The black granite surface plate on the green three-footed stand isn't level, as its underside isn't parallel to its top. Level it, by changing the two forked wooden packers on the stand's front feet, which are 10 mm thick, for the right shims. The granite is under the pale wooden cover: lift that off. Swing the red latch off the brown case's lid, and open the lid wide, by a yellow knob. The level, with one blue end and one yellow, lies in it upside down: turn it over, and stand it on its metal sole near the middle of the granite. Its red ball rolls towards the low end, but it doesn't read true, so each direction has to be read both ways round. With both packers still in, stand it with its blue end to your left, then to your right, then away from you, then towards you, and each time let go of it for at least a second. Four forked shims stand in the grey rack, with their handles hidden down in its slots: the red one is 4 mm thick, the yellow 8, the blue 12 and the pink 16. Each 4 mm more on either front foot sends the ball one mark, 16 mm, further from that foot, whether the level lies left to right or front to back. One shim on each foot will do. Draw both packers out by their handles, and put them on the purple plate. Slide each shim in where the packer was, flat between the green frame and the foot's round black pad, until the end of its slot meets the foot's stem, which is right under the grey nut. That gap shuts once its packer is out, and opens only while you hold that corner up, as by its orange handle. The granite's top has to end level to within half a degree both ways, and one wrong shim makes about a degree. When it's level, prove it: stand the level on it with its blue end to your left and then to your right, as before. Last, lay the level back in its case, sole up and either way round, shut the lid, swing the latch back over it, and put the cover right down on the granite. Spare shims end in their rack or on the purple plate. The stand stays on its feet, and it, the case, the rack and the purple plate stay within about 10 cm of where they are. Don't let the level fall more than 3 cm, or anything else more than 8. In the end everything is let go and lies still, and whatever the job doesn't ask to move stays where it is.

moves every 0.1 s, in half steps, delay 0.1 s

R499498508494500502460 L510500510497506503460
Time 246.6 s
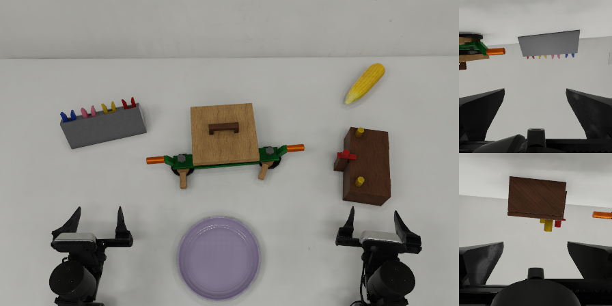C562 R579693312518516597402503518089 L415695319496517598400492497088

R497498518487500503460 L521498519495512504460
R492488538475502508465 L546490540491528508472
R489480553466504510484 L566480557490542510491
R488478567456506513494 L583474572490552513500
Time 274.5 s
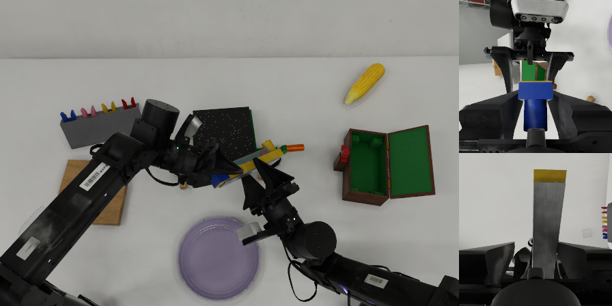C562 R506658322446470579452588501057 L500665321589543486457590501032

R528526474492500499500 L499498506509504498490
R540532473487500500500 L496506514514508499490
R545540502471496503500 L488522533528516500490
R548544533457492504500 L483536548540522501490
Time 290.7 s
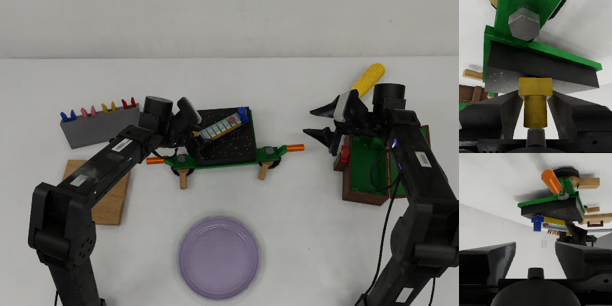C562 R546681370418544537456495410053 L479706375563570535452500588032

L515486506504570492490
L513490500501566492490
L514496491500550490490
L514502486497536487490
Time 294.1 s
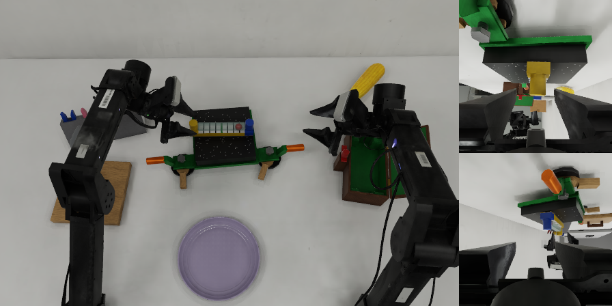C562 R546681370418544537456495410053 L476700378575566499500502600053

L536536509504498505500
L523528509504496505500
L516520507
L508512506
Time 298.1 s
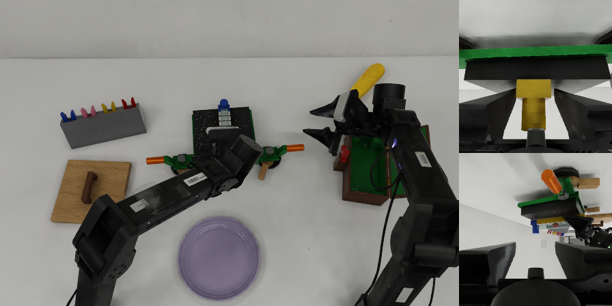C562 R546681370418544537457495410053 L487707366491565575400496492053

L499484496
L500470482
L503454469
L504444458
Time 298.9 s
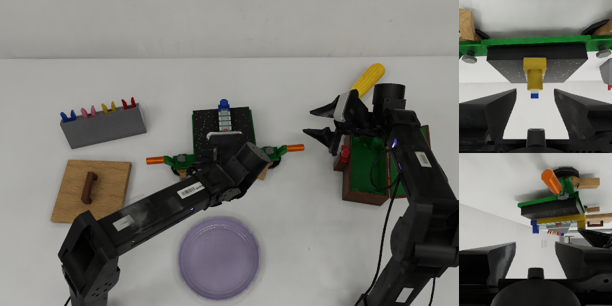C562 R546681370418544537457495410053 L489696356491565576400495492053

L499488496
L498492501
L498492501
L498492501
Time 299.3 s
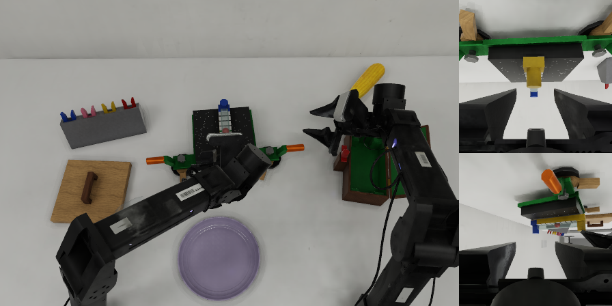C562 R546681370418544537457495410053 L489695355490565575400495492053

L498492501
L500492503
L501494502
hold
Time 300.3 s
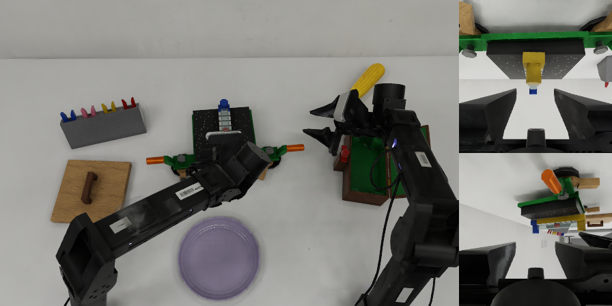C562 R546681370418544537457495410053 L488695357490563577401496491053

L502558540500506500500
L504550536
L504534527
L504528520
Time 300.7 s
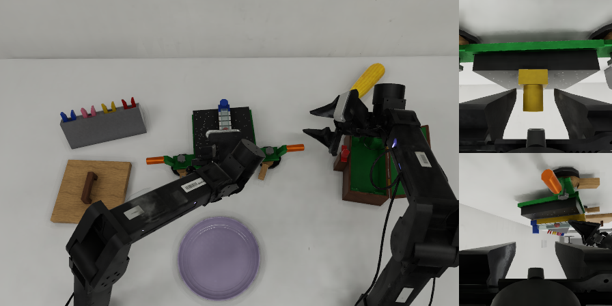C562 R546681370418544537457495410053 L488704363491563577400496492053

L503520513
L504518507
L503512503498502501460
L503510500498502501460
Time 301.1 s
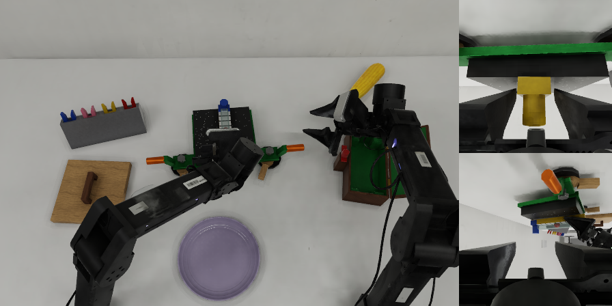C562 R546681370418544537457495410053 L488706366491563577400496492046

L503508500498502501461
L501508502498502501469
L501508502498502501469
L503508500500502500469
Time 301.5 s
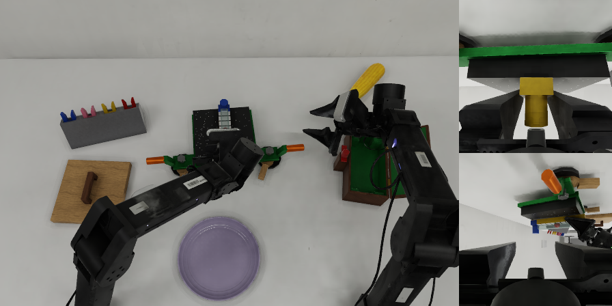C562 R546681370418544537457495410053 L488706366491563578400496492032

L502502499
L500496497
L497490497497512500490
L495482497497522500490
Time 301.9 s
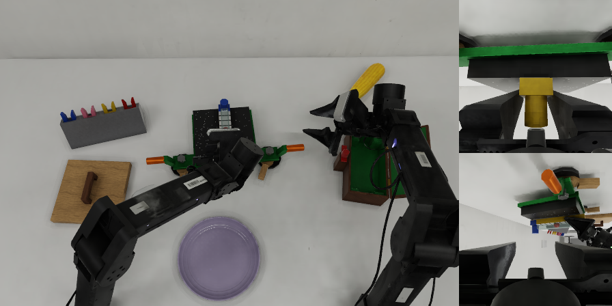C562 R546681370418544537457495410053 L488706366492562578400495494032

L490480498498540501490
L490480500500552500490
L492480506502560499490
L496480508503564500490
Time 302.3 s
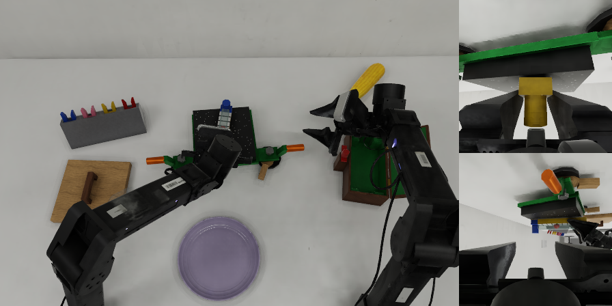C562 R546681370418544537457495410053 L484705366510565575402495517032

L499482508504564499490
L501482507504566499490
L502482509503566497490
L501482507503566497490
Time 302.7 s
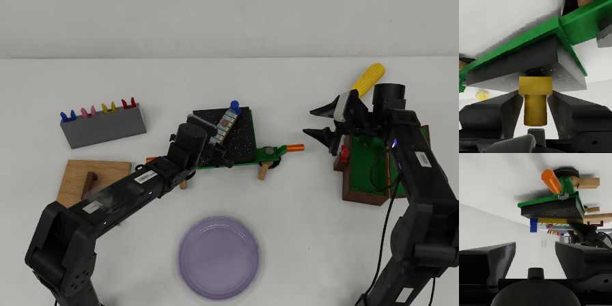C562 R546681370418544537457495410053 L482705370536567565415495552032

L504480507503566497490
L505480509503568497490
L506482508503568497490
L505482506503568497490
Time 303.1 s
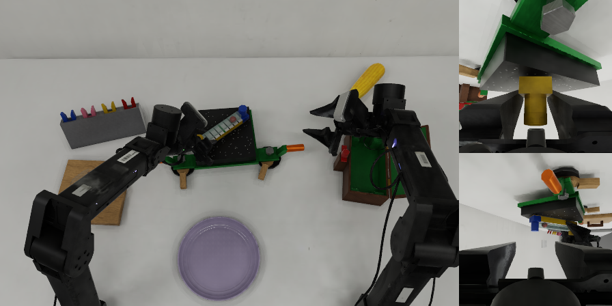C562 R546681370418544537457495410053 L481705374557568545440497580032

L507482505502568496490
L507484502501568494490
L506490498501562494490
L508494494498558494490
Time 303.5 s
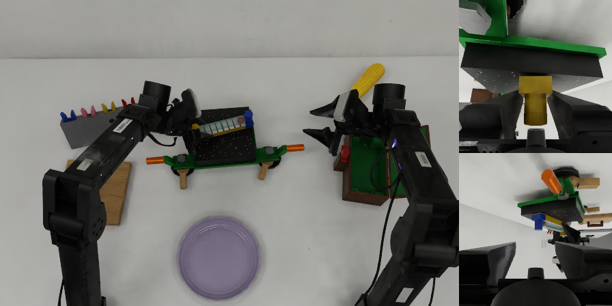C562 R546681370418544537457495410053 L481705379570569518478497598032

L508500488498544494490
L506506482495530494490
L506506485496516495490
L504508486496508495490
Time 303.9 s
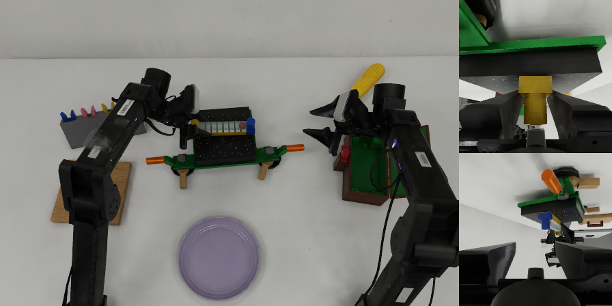C562 R546681370418544537457495410053 L482706379573568505497496600032

L504508489495504497523
L502506490495502497523
L502506490493502498518
L504498492
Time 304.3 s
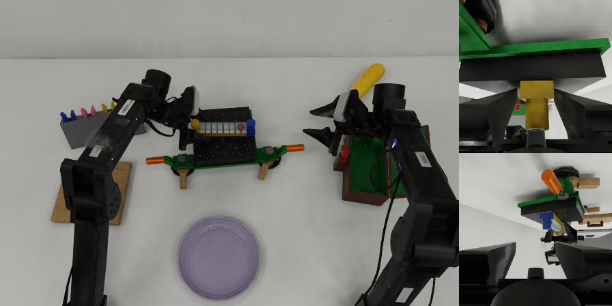C562 R546681370418544537457495410053 L483707379573568503499497600052

R481504502500492497500 L499492493
R463508505499486493500 L495486494
R424520511499472486500 L481470495
R396530516498462481500 L468456495
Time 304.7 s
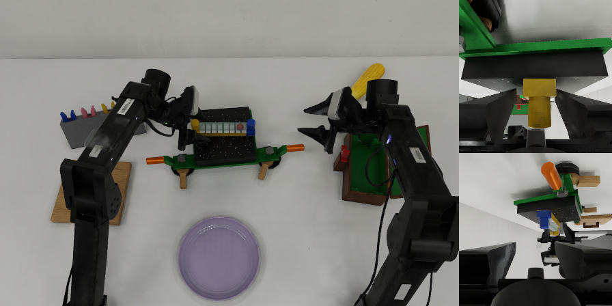C562 R538681372417547530465498406053 L481705378573568501500499600053

R384536513495456478500 L458446496
R390538508493458479500 L455444493
R426532501494470484500 L465456492
R453526497493480488500 L474472490
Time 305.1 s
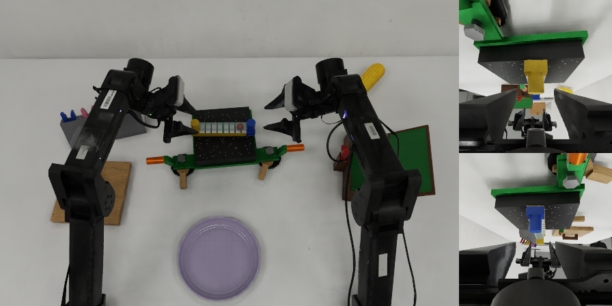C562 R515686376417556507492499400053 L473695379574568503499497600053

R486516499495492491500 L490488490
R499514496496496495500 L499494493
R503510497 L503496495
R503508500 L503496497
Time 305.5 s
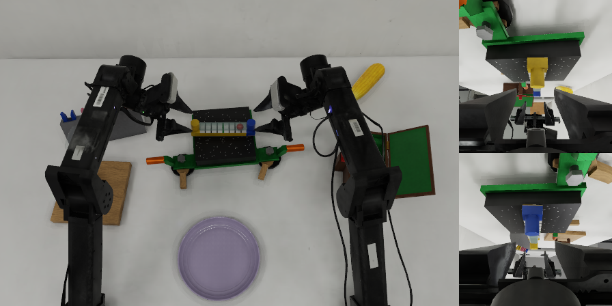C562 R513686376419558503496499400053 L471694378573568501500498600053

R503508500 L503494497
R503510500 L503494497
R503508500 L503496497
R503504500
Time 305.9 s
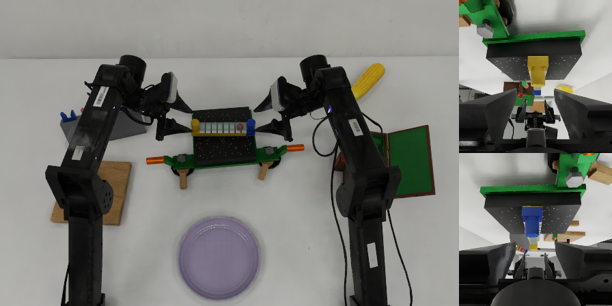C562 R513687376419558502496498400053 L471694378574567501500499600053

hold
hold
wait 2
R491508502
R481514502
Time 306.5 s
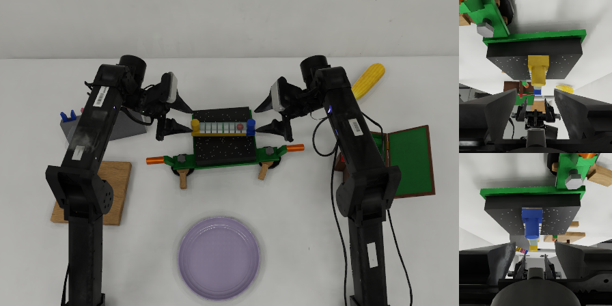C562 R513688376419559502496498400053 L472693378574567501500499600053

R464530506
R448540509
R446542510
R452538511
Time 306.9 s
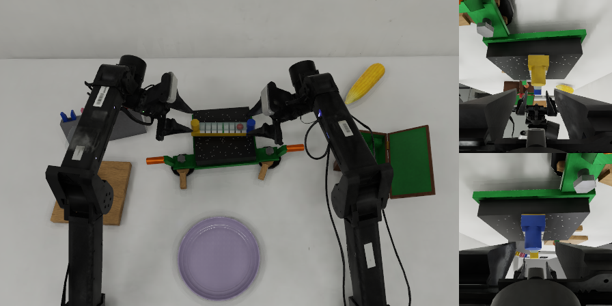C562 R506694377419559502496497400053 L472693378574567501500499600053

R466530510
R478522508
R488512505
R491506502
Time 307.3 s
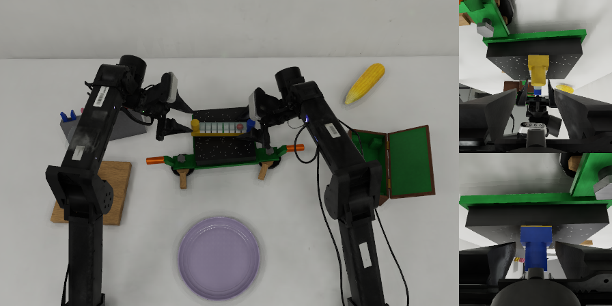C562 R501699378419559502496498400053 L472693378574567501500499600053

R494504502500500500460
R496500501500498500460
R497500500500500500460
R499500498500500500469
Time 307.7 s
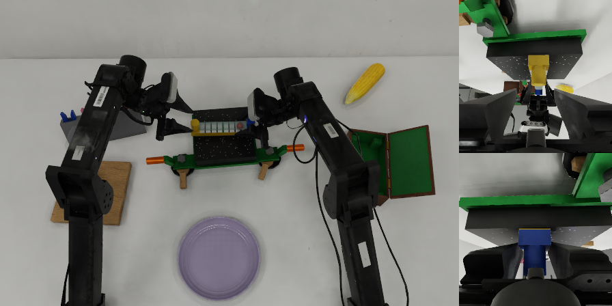C562 R500700378419559502496498400032 L472693378574567501500499600053

R498500501500500500469
R497500500500500500469
R499494498
R500490500
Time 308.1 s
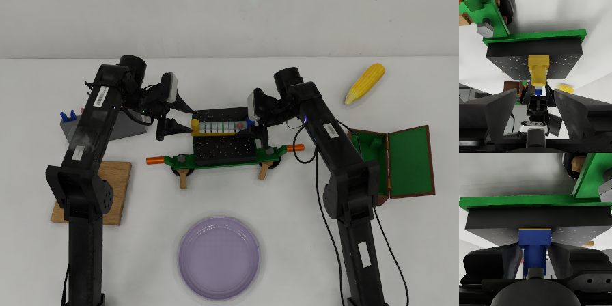C562 R500700378419559502496497400032 L472693378574567501500499600053

R502482496498512501490
R502476493498524501490
R499474493500540503490
R495472497504550505490
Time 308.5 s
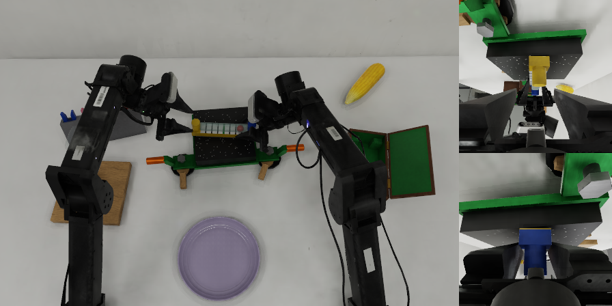C562 R501700375421560507486494401032 L472693378574567501500499600053

R493472504507560505490
R492472506505564506490
R491472508505566506490
R491472508506566508490
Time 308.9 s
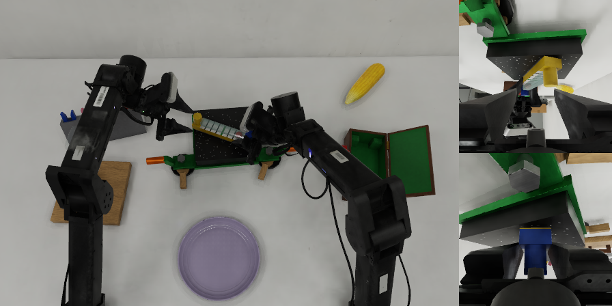C562 R500700371429562534453494412032 L472693378574567501500499600053

R491472508506566508490
R491470508506566508490
R492470509506566508490
R490470510506568508490
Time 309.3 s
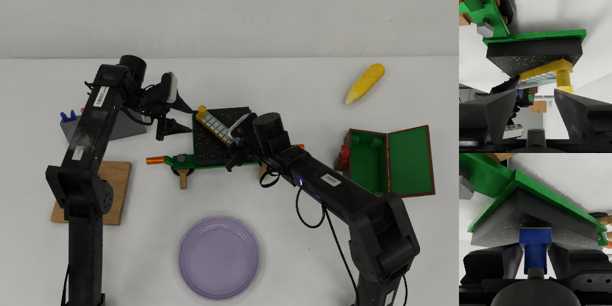C562 R498700367447563558423494436032 L472693378574567501500499600053

R492470512506568508490
R492472512506568508490
R490476513508564509490
R492482512506560508490
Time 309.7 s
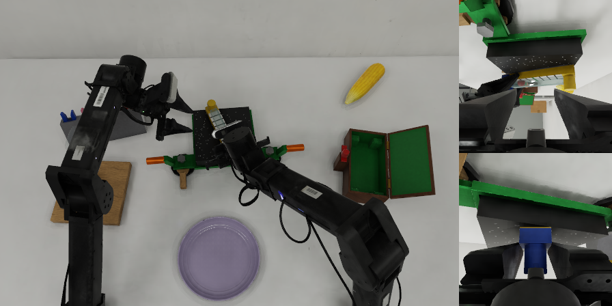C562 R495700365474563573405495470032 L472693378574567501500499600053

R497486513506546508490
R502494512507534505490
R500496510507518505490
R502498509505510503490
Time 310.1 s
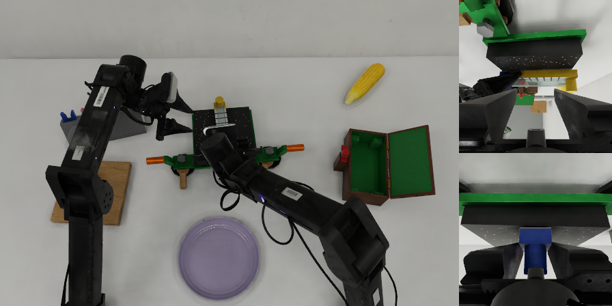C562 R493700365491562578400493494032 L472693378574567501500499600053

R501498507504504502523
R502496506504504502523
R502496506503502500519
R502492506
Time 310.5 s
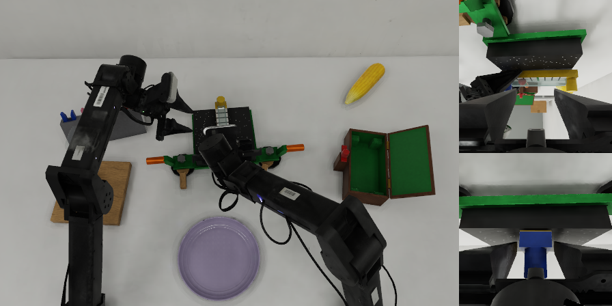C562 R493701365492561579400493496051 L472693378574567501500499600053

R503486500
R503480495
R506468479
R508456465
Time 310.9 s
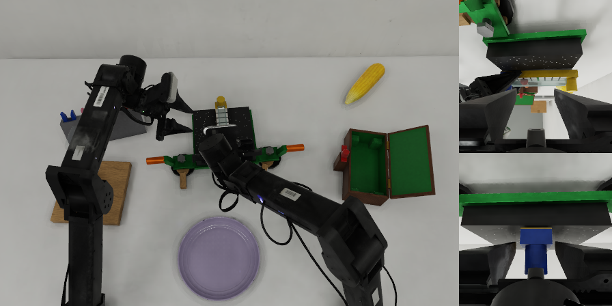C562 R493699365493561579400493496053 L472693378574567501500499600053

R507448455
R509450451
R510462458
R509472470
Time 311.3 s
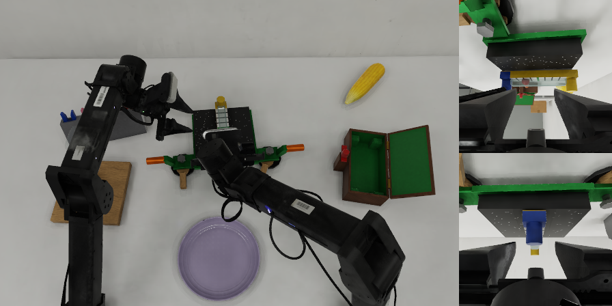C562 R494689356492560580400492496053 L472693378574567501500499600053

R509486485
R508494494
R506498498
R504496499
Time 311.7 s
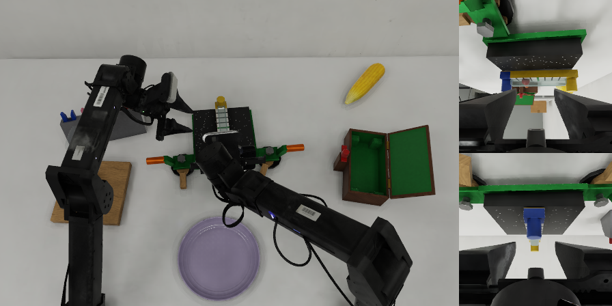C562 R494688354492560580400493496053 L472693378574567501500499600053

R504496499
R504494499
R503496500
hold
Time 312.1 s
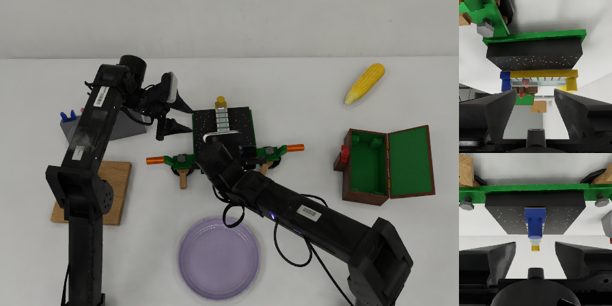C562 R495687354493560580400493496053 L472693378574567501500499600053

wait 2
R513490497 L491502502500492500495
R525480492497500500500 L483500504502486499495
R557474481493500498500 L465496514504468499500
R582478471489498496500 L451492522507454499500
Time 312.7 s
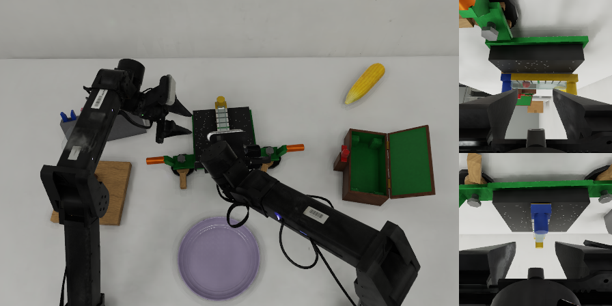C562 R499685353493560579400493497053 L470695377574567504494501600049

R607492463486498493500 L439492530507444499500
R618502457485496494500 L434492533507440499500
R612516460485496494500 L431494533507438499500
R602520463488496495500 L431492533507436499500
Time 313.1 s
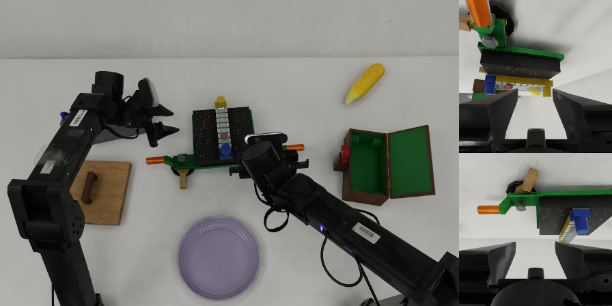C562 R520682346496566575400495499053 L457695379569566529462500592049

R566524474490494498500 L429490533509436498500
R540522483493494498500 L427490531509436498500
R512512493497494500500 L427488531509434498500
L426488530507434496500
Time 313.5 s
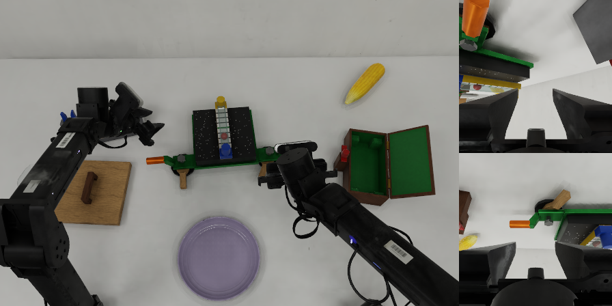C562 R533686342497571570400497499053 L444696382553565554430498571049

R494496502 L425486528507434496500
R496498501 L422486528509434498500
R496498501 L422484525507434499500
L421484524509434498500
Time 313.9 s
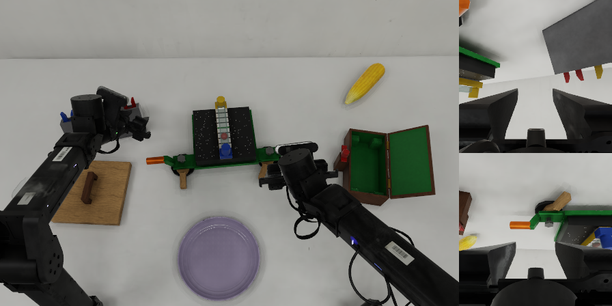C562 R533686341496571570400497497053 L430696385528564571408498538049

L421486521509434498500
L423486520509436498500
L427488521509440498500
L430494522509442498500
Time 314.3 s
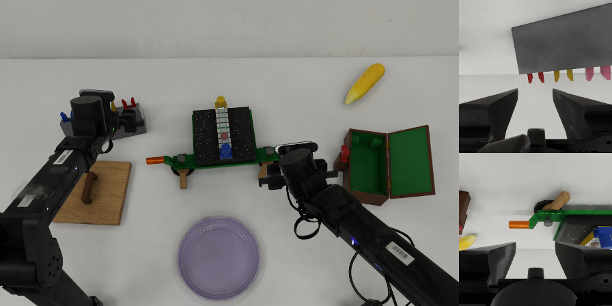C562 R533686342496571571400497497053 L415696386497563577400499497049

L445502527507456499500
L457508530507468499500
L474506524507482502500
L481502521507490502500
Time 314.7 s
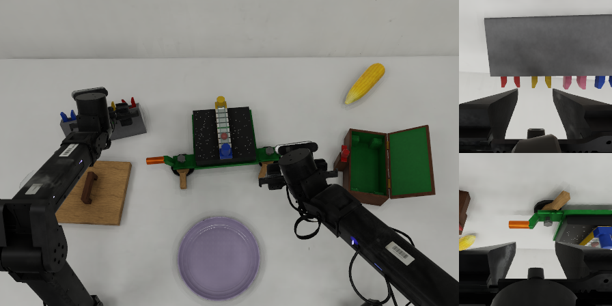C562 R533686342496571571400497497053 L409700389483563575402499479049

L486490514507494502500
L488486510507494502500
L489484506507496502500
L491486505507496502500
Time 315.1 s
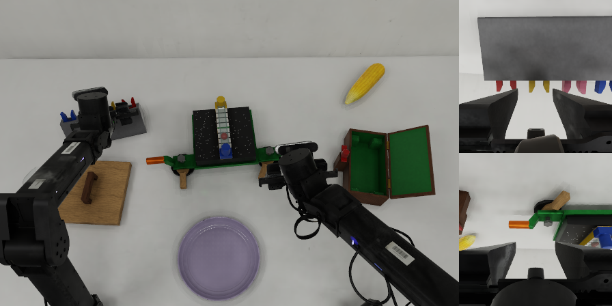C562 R533686342496571571400497497053 L408701390482563575403499477049

L491486505507496502500
L491486505507496502500
L491490502504496502500
L494494502
